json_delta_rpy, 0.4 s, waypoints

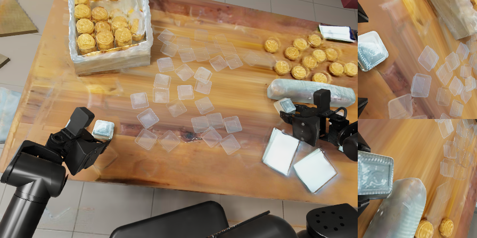R 365 -557 87, 71 6 -71, 8 -100 0, 63. L 531 147 91, 34 -62 -71, -88 -48 0, 98. Camera 204 145 990, 28 -28 -92, -39 -91 16

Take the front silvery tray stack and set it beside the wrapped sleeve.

{"right": {"position": {"x": -57.6, "y": -125.5, "z": -18.3}, "rotation": {"roll": -0.1, "pitch": 0.6, "yaw": -27.0}, "grip": 0.21}, "left": {"position": {"x": 21.5, "y": 70.4, "z": -14.9}, "rotation": {"roll": -0.4, "pitch": 0.1, "yaw": 12.2}, "grip": 0.93}}
